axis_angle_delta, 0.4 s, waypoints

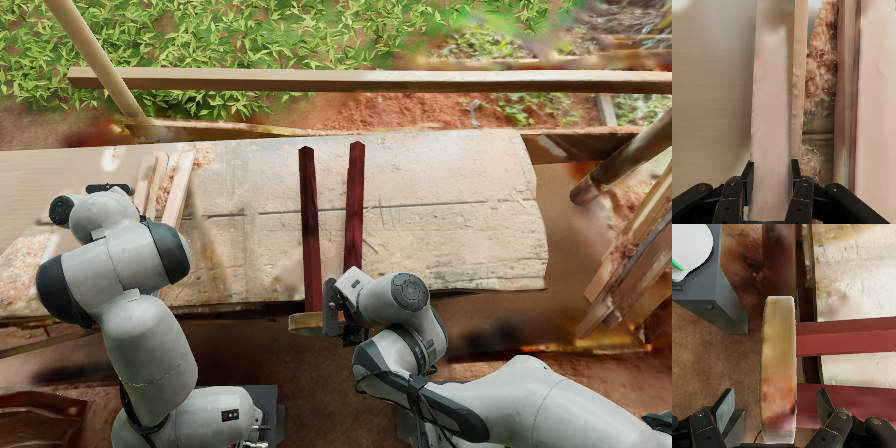R 217 1 209, 6 31 -95, 100 -1 6, 80. L 557 633 56, 34 0 -94, 0 -100 1, 37. Camera 27 31 1206, 41 -2 -91, -2 -100 1

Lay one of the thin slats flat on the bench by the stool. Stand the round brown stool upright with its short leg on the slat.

right position: 0.4 1.9 -6.2; rotation: -0.79 0.34 0.50 0.1; gripper: 8.0
left position: 0.0 0.0 0.0; gripper: 0.0
